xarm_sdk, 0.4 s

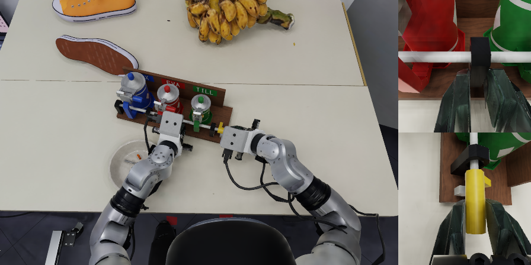R 344 -68 48, 56 49 -67, 83 -28 49, 18. L 382 68 29, 82 -26 -52, -31 -95 0, 12. Camera 79 30 678, 39 -2 -92, -5 -100 0
right.set_servo_cartesian([344.1, -68.4, 48.1, 143.8, -34.0, 93.6])
right.set_gripper_position(187)
left.set_servo_cartesian([382.4, 67.9, 29.1, 179.7, -59.0, -17.5])
left.set_gripper_position(125)

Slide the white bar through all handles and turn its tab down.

right.set_servo_cartesian([345.9, -59.7, 48.0, 143.6, -34.1, 94.2])
right.set_gripper_position(147)
left.set_servo_cartesian([382.4, 67.9, 29.1, 179.6, -59.1, -17.3])
left.set_gripper_position(0)
